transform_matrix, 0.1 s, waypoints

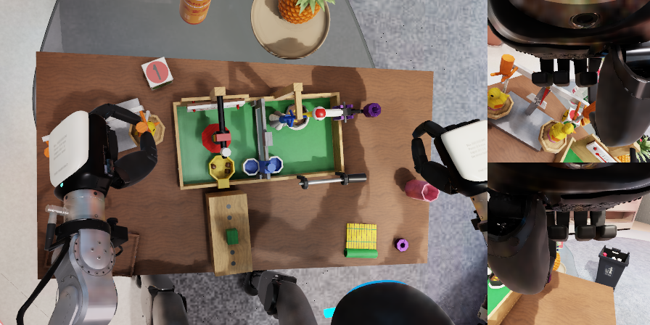R 335 -261 306, 39 12 -91, -88 -24 -41, 0, tips -29 -90 197, -27 -105 208, -11 -72 124, 12 -75 124, 33 -86 130. L 338 226 355, 40 -59 -70, 81 59 -3, 15, tips 4 86 197, 4 118 204, 10 76 122, 32 81 120, 54 87 122. Camera 314 189 1016, -4 -18 -98, 3 -98 18
right matrix: 0.265 -0.880 0.393 0.335 -0.964 -0.238 0.117 -0.261 -0.010 -0.410 -0.912 0.306; gripper: 0.000; thumb: -0.029 -0.090 0.197; index: -0.027 -0.105 0.208; middle: -0.011 -0.072 0.124; ring: 0.012 -0.075 0.124; little: 0.033 -0.086 0.130
left matrix: -0.433 0.809 0.399 0.338 0.557 0.588 -0.587 0.226 -0.709 -0.032 -0.705 0.355; gripper: 0.015; thumb: 0.004 0.086 0.197; index: 0.004 0.118 0.204; middle: 0.010 0.076 0.122; ring: 0.032 0.081 0.120; little: 0.054 0.087 0.122

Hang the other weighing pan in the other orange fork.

right matrix: 0.258 -0.886 0.385 0.335 -0.966 -0.234 0.109 -0.261 -0.007 -0.400 -0.916 0.307; thumb: -0.029 -0.089 0.198
left matrix: -0.430 0.807 0.406 0.341 0.561 0.591 -0.580 0.229 -0.708 -0.021 -0.706 0.352; gripper: 0.000; thumb: 0.003 0.086 0.197
